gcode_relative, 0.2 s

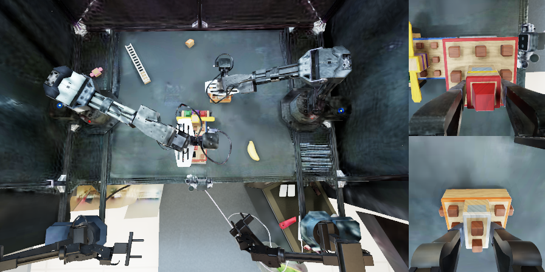R 78 -90 59, 27 2 -96, 0 100 3, 31. L -194 31 229, 0 -27 -96, -100 1 -1, 30. Camera -310 -5 1035, 19 -1 -98, -1 -100 1

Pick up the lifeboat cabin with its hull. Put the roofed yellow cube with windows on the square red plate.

T1 G91 G1 X0.0 Y0.0 Z0.0 A0.0 B0.0 C0.0 S19.5
T2 G91 G1 X-0.5 Y-0.1 Z-3.6 A0.4 B0.0 C0.1 S19.1
